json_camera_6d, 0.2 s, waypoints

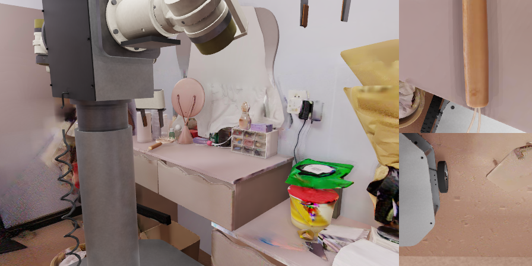R 286 -265 616, 0 98 22, 70 16 -70, 84. L -223 -43 1288, 8 93 35, 92 6 -38, 84. Camera 322, 0 -98 -19
{"right": {"position": [0.286, -0.265, 0.616], "rotation": [0.717, -0.151, 0.681, 0.698, 0.156, -0.699], "gripper": 0.084}, "left": {"position": [-0.223, -0.043, 1.288], "rotation": [0.372, -0.360, 0.856, 0.925, 0.060, -0.376], "gripper": 0.084}}

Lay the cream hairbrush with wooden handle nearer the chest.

{"right": {"position": [0.286, -0.265, 0.616], "rotation": [0.717, -0.150, 0.681, 0.698, 0.156, -0.699], "gripper": 0.084}, "left": {"position": [-0.214, -0.036, 1.286], "rotation": [0.352, -0.380, 0.855, 0.932, 0.056, -0.359], "gripper": 0.084}}
